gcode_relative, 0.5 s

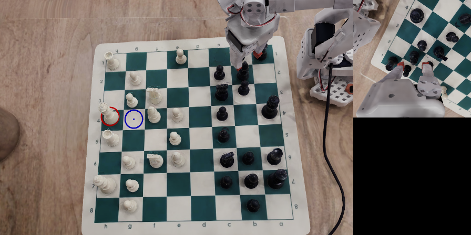R 127 -18 71, -7 -1 -100, 86 50 -7, 29. Camera 201 262 558, 8 -35 -93, -100 3 -10

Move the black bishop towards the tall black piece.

G91 G1 X2.1 Y0.2 Z-31.9 A-0.2 B-0.5 C-0.5 S29.9
